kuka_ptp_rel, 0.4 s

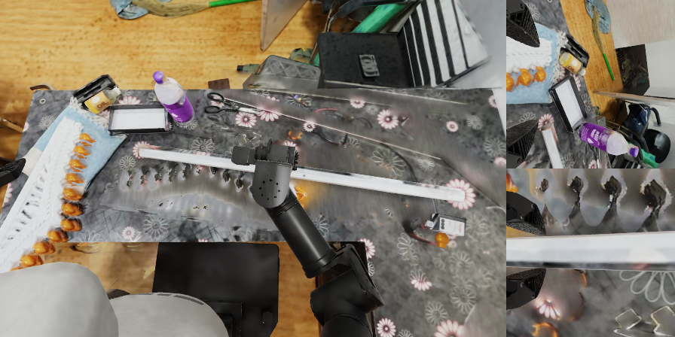R joints -16 -24 36 -95 75 42 89, 420 -260 20, 13 -19 -97, 98 -10 15, 46. L joints 12 15 45 -131 -17 54 -81, 382 437 254, 75 -34 -57, -40 -92 1, 92. Camera 194 -162 854, 26 1 -96, 4 -100 0

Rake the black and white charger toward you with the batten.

R: PTP_REL {A1 -0.02, A2 -0.36, A3 0.10, A4 -0.60, A5 0.11, A6 -0.01, A7 0.30}
R: GRIP(76.4)
